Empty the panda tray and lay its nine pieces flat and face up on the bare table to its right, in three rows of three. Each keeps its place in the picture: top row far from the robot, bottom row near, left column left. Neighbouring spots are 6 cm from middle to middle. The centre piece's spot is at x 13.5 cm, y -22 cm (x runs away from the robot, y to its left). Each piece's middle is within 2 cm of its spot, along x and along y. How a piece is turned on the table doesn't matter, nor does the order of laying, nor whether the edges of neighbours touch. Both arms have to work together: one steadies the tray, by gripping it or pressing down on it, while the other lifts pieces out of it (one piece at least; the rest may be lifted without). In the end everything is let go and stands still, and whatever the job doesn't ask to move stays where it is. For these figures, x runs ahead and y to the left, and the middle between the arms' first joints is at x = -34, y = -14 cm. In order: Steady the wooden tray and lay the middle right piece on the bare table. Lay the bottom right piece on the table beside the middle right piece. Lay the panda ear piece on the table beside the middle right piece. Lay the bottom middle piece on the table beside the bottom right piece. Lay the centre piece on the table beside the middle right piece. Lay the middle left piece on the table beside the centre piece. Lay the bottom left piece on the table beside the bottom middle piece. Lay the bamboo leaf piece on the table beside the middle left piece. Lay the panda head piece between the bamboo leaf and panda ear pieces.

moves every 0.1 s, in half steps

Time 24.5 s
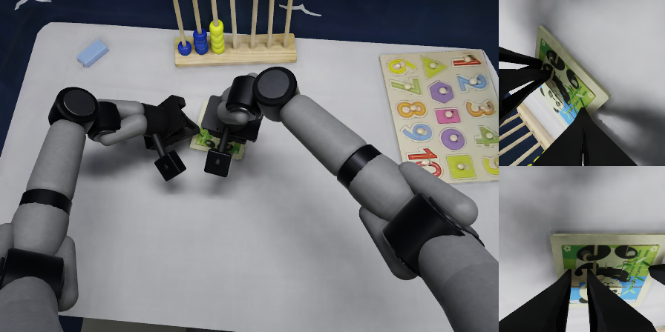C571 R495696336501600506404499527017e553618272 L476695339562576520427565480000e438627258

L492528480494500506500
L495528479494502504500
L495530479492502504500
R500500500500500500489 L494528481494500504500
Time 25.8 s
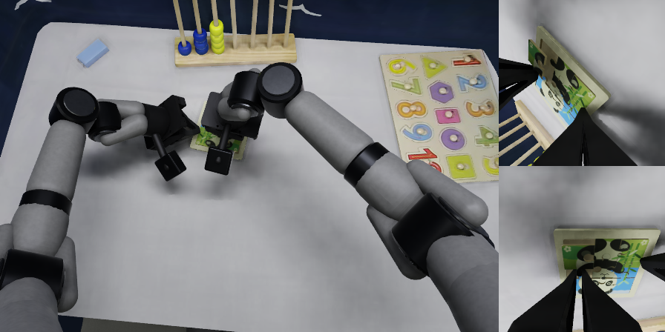C571 R496692336498600507403497525006e558618271 L476695339562576520427565480000e437627257

R599488477499490497500 L494528481494500504500
R632496468499486496500 L492530480494500506500
R662502459499484496500 L495528479494500504500
R671502458499482497500 L495530479492500504500
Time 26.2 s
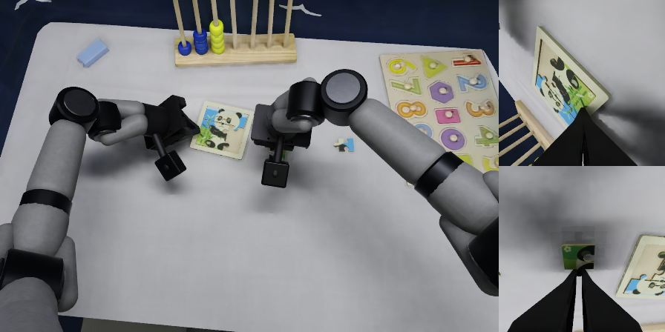C571 R520691329499600507401498514006e578615266 L476695339562576520426565481000e437627258

R662504459499482497500 L493528478492502504500
R649504461499484497500 L495528479492500504500
R608506470501488498500 L492530480494500506500
R575506480501492498500e540496470 L494528481494502506500
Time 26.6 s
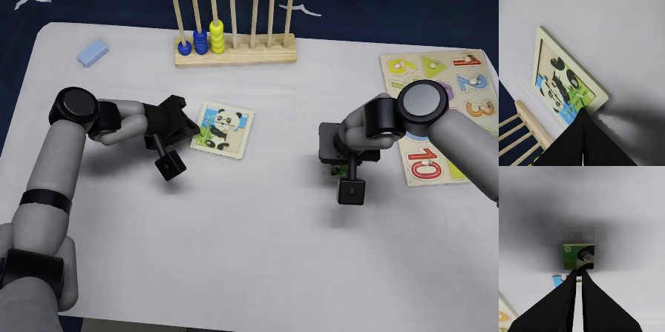C571 R546692323500600506400500504006e594610258 L476695339562576520427565480000e438627258

R536512489e517510483 L495528479494502504500
R509514493 L494530481494500504500
R499514496 L494530481494500504500
R498508499 L495528479494502504500
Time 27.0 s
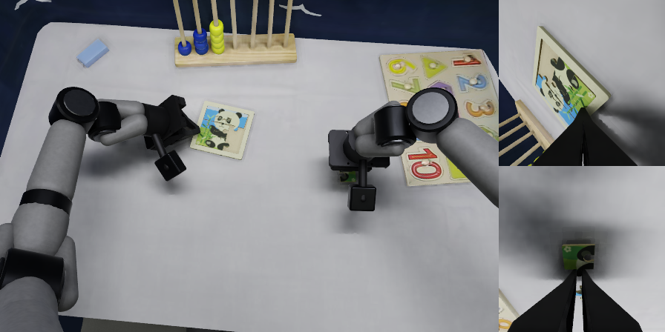C571 R549695321500600506400500503006e596611256 L476695339562576520427565480000e438627258

R495502502 L495528479494502504500
R497498503 L494528481494500504500
R497496503 L494530481494500506500
R497496503 L495530479494500506500
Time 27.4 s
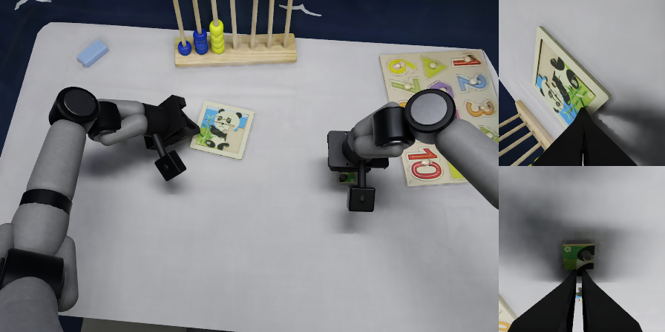C571 R549695321500600506400500502006e596612256 L476695339562576520426565481000e438627258

R499496504 L495528479492502504500
R499496504 L495528479492502504500
R497496503 L492530480494500504500
L492530480494500506500
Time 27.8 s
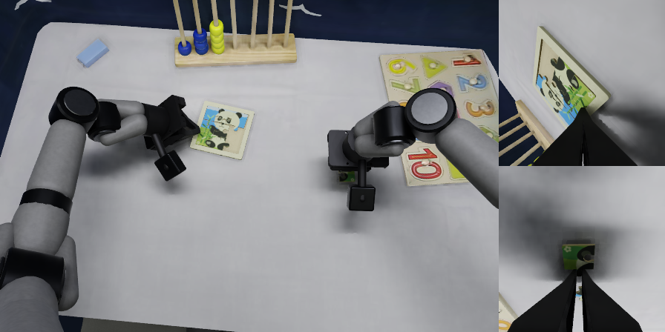C571 R549695322500600506400499502006e596612256 L476695339562576520427565481000e438627258

L495528479494500506500
L495530479494500504500
R500498500500500500514 L495530479492502504500
R500500500500500500513 L495528479492502504500
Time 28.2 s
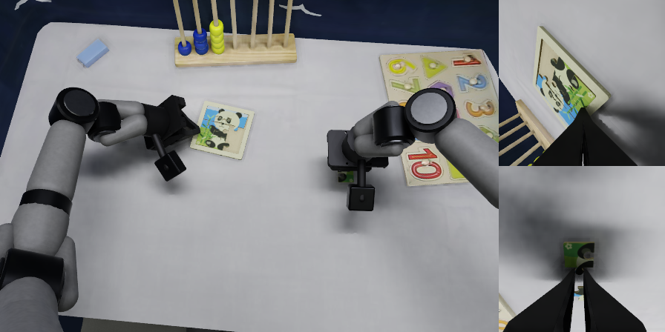C571 R549695322500600506400499502013e596612256 L476695339562576520427565480000e438627258

R500500500500500500509 L490530480494500506500
L492530480494500506500
L495528479494500504500
L495530479492500504500
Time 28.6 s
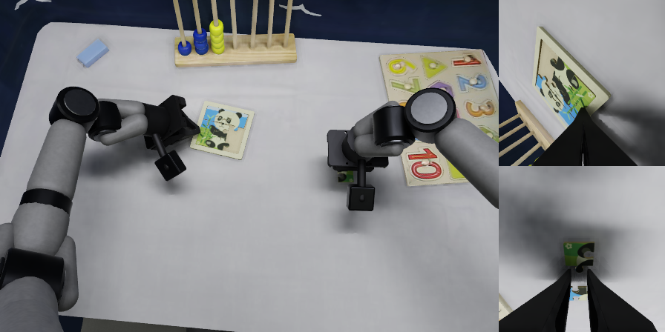C571 R549695322500600506400499502018e596612256 L476695339562576520426565481000e438627258

R500496500 L495530479492500504500
R500492500 L492528480494500504500
R493486502 L492530480494500506500
R486478504 L493530478494502504500
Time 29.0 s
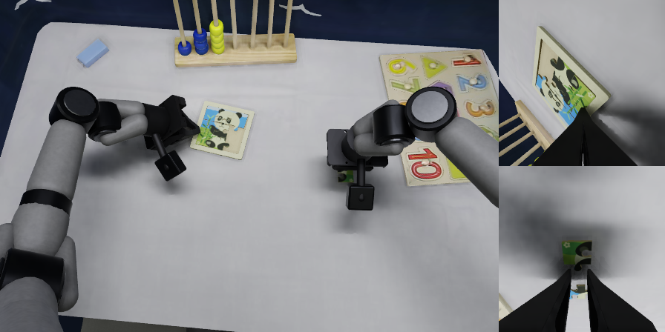C571 R548694322499600506400499503018e595612257 L476695339562576520427565481000e438627258

R459478515502506501500 L493528478492500504500
R430480524502510501500 L494528481492500504500
R387490533502514501500 L494530481494500506500
R366498538500516500500 L492528480494500504500
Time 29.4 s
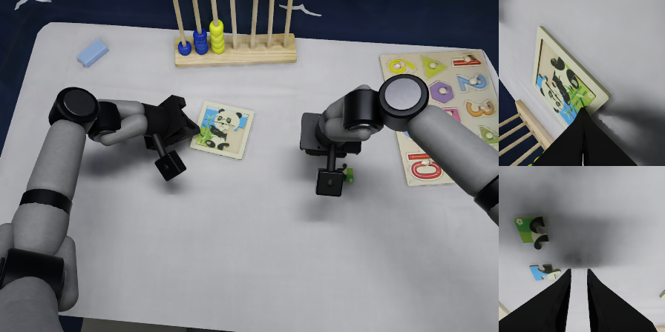C571 R534690328500600508401499511018e587613262 L476695339562576520427565480000e438627258

R348502540499516502500 L494528481494502506500
R339500541501516503500 L495528479494502504500
R355498540504516501500e380526534 L494528481494500504500
R370498539504516501500 L494528481494500504500
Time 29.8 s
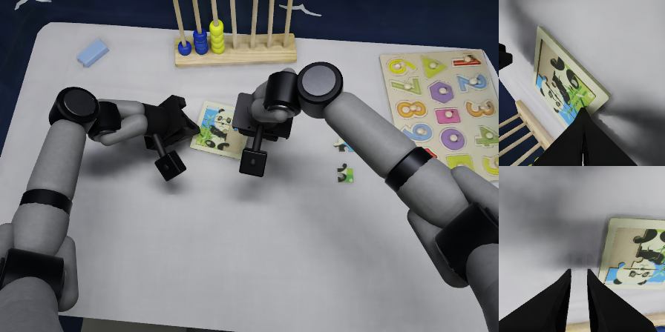C571 R505690337500600510402498522018e566618270 L476695339562576520427565481000e438627258

R409506525500512500500 L493530478494500504500
R434510513498508499500 L495528479492500504500
R465506509 L495530479492500504500
R490512505 L494530481492500504500
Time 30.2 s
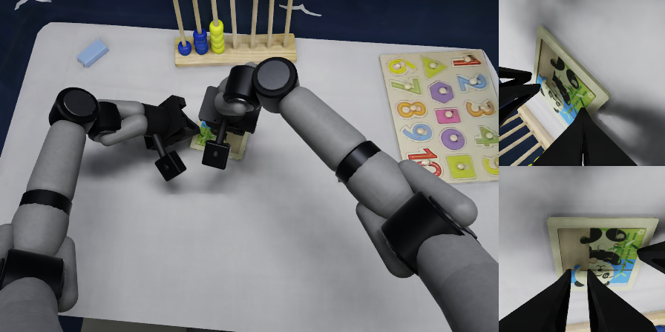C571 R494692339501600509403498526018e553618272 L476695339562576520427565480000e437627257

R501512504 L492530480494500506500
R506514502 L490530480494500506500
R498508499 L492528480494502506500
R498504499 L493528478492502504500
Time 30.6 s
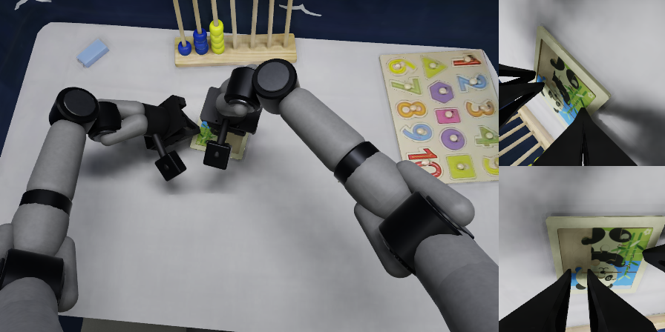C571 R494693340501600509404499527018e552618272 L476695339562576520427565480000e437627258

L494528481494500504500
R502504501 L494528481494500506500
R502504501 L494528481494500506500
R502504501 L493528478492500504500
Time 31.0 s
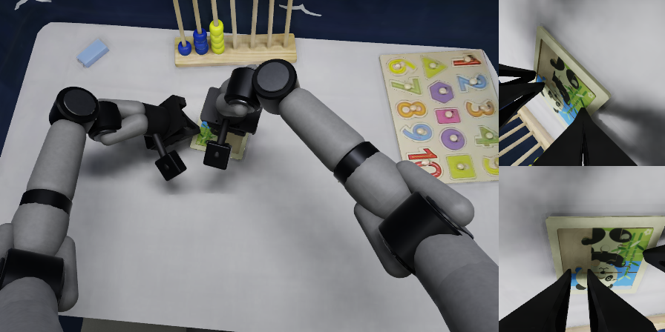C571 R494693340501600509404499527018e552618272 L476695339562576520426565480000e438627258

L493530478492502504500
L495530479494500504500
L492530480494500504500
L493530478494500504500
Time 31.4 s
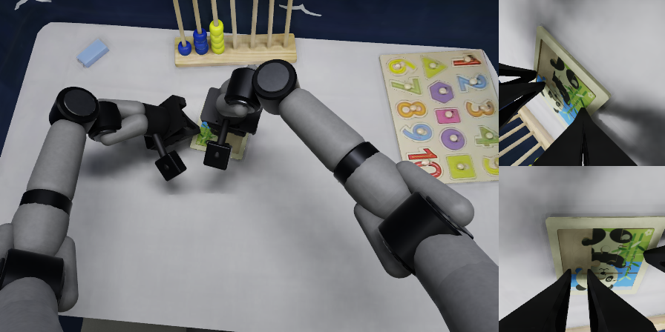C571 R495694340501600509404499527018e552618272 L476695339562576520426565481000e437627258

L493528478492500504500
L493528478494502504500
L492530480494500504500
R499504502502504501500 L492530480494500504500
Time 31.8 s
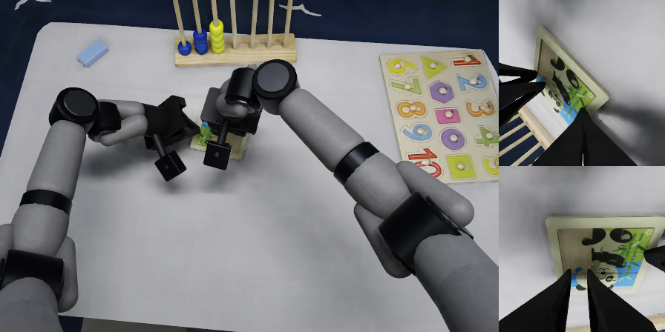C571 R495694340501600509404498528018e552618272 L476695339562576520427565481000e437628257

R499506502502508501500 L492528480492500506500
R500510500 L493530478492500506500
R499510497 L492530480494500506500
R500508500 L492528480494502504500
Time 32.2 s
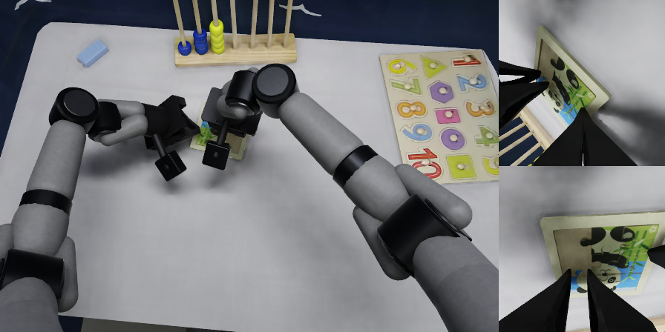C571 R495695340501600510405498531018e552619272 L476695339562576520427565480000e437627257

R499508497 L494528481494502504500
R498504499 L492530480494500506500
L492530480494500506500
R501504498 L492528480494500506500
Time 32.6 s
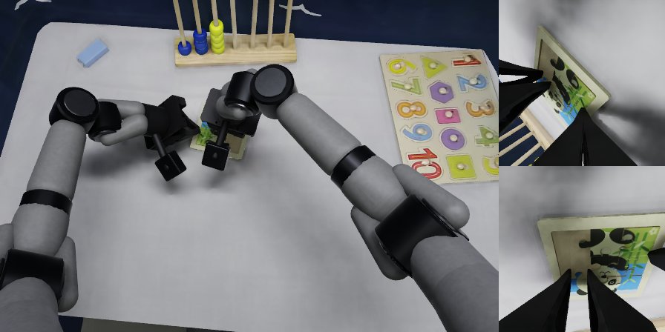C571 R494696340501599510405498531018e551619272 L476695339562576520426565481000e437628257

L493528478492500504500
L493530478492500504500
R501504498 L492530480492500504500
L494528481494500504500
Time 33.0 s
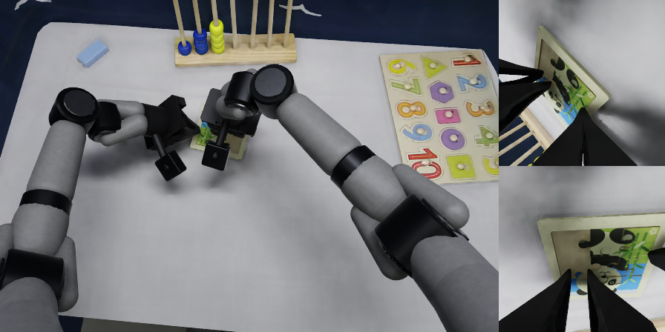C571 R494696340501599510405498531018e551619272 L476695339562576520427565480000e438627258

L492530480494502506500
R501502498 L492530480494502506500
L492528480494500504500
R502500501 L492530480494500506500
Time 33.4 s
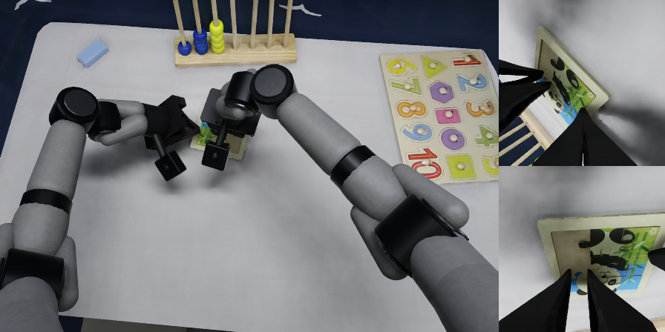C571 R494696340501599510405498531018e551619272 L476695339562576520427565481000e438627258

R500500500 L492530480494500504500
L493528478492500504500
L493528478492500504500
L494528481492500504500
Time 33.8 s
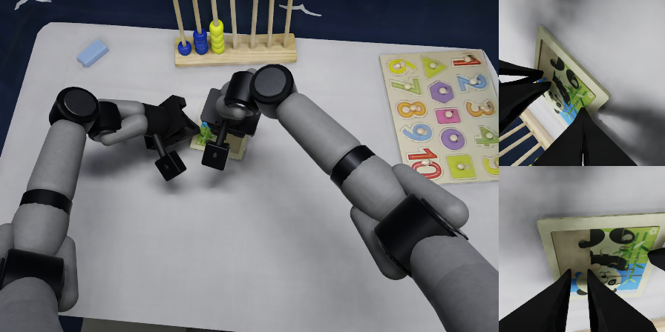C571 R494696340501599510405498531018e551619272 L476695339562576520427565481000e438627258

L492530480494500504500
L492528480494500504500
L492530480494500504500
L493530478492500504500
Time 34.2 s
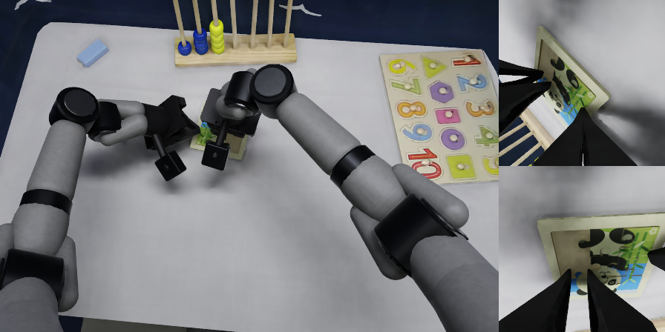C571 R494696340501599510405498531018e551619272 L476695339562576520427565481000e438627258

R501500498499500502488 L493528478492500504500
R501500498499500502488 L492528480494500504500
R501500498499500502495 L492530480494500504500
L494528481494500504500
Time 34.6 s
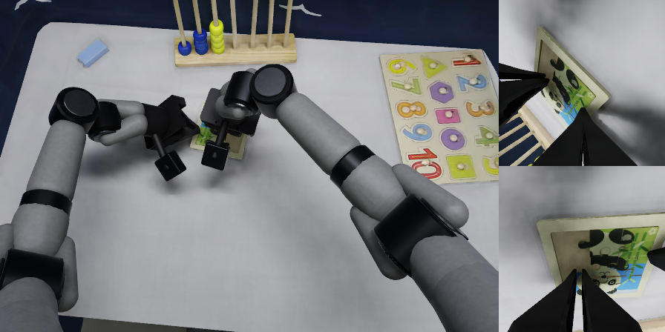C571 R494696340501599510405498531006e551619272 L476695339562576520427565481000e437628258

L495528479492500504500
L495530479492500504500
R501502498498500499506 L494530481494500504500
L492530480494500504500
R499494502 L495528479492502504500
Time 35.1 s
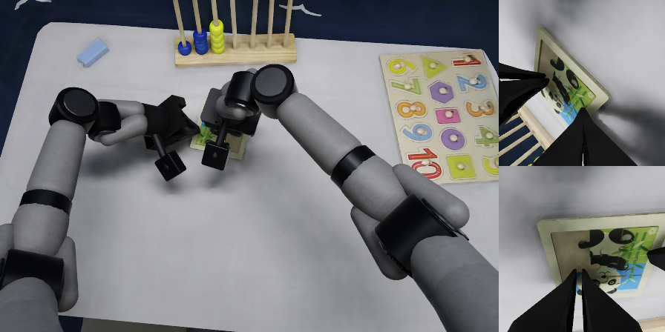C571 R494696340501600510405498531006e551619272 L476695339562576520427565481000e437628257

R505492504 L495528479492502504500
R505484504 L493520483494500506500
R503476503 L496512486494500506500
R528474504501496498500 L501504492494500504500
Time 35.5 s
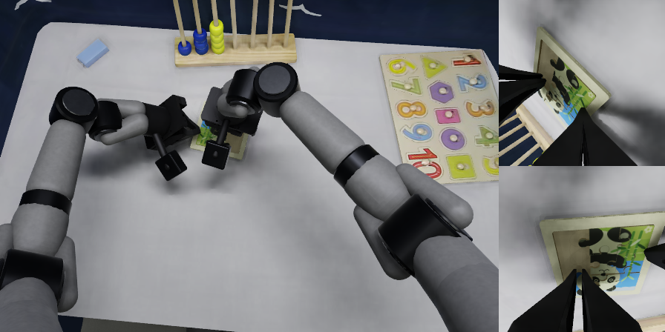C571 R495694340499600509405496531006e554619272 L476695339561577520426564479000e437627257

R549474506503492499500 L503496499
R599486507501486496500 L504462499
R631496506500482494500 L506428502
R662500510502480494500 L486386493501506504500e436442482
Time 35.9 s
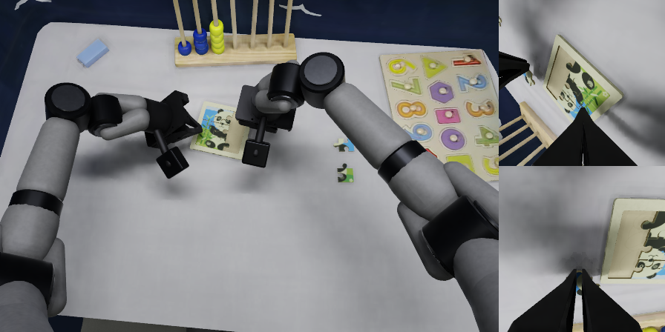C571 R513692340499600508402497520006e566617270 L478688337561578515425563478000e433624256

R670498511503478497500 L459366484502508513500e422412479
R662494514503480499500 L427384472503510522500
R653496515503480497500 L410418460501512528500
R611500511501486496500 L400468440498516531500
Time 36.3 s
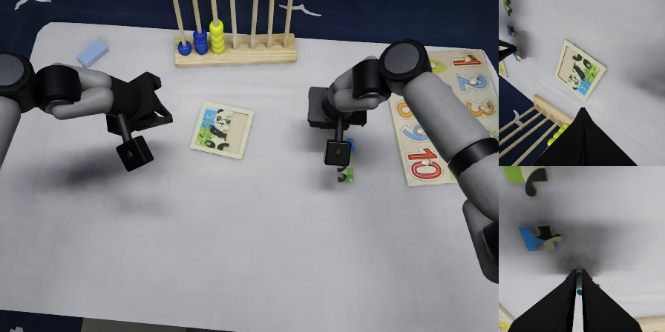C571 R543692341497600509400497506006e578613268 L465668331550586512416551484000e420608251

R576504505501490496500 L400494427495520532500
R537508504501494498500e501510498 L398500428494520534500
R513510505e494514500 L398500428494520534500
R500516500 L408498436496518530500
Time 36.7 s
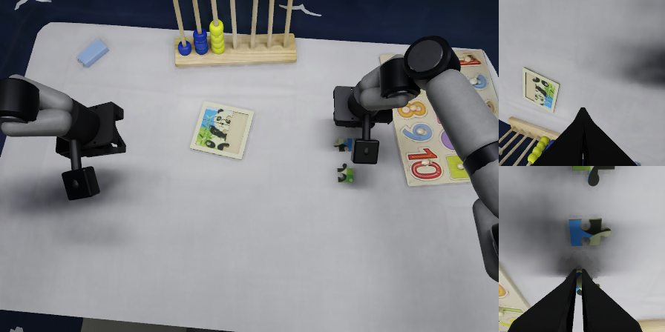C571 R552693343498600510400498504006e580613268 L448668318533594504406533494000e413600245

R488514498 L419500442497516527500
R494506500 L442496461500510519500
L460494475500508513500
R497496503 L481494489501504504500
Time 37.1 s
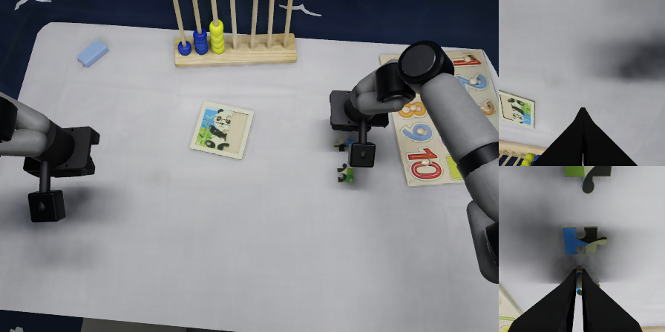C571 R551695342498600509400497503006e579614268 L435669308518598499402518501000e409596239

R497496503 L494494498e500486500
R497496503 L501494503e501486503
R497496503 L499494504
L500488511
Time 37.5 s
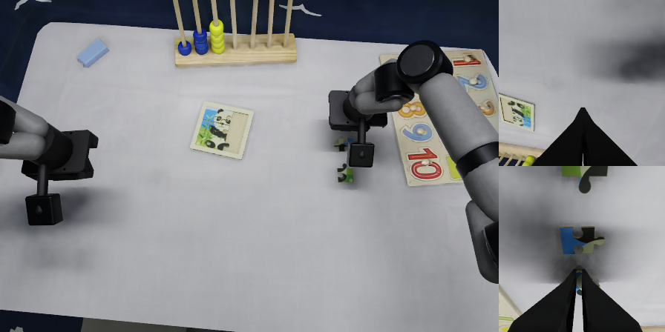C571 R550695342497600509400497502006e579614268 L435670307519598499402519502000e409595238

L500492506
L501496504
L501496503
hold
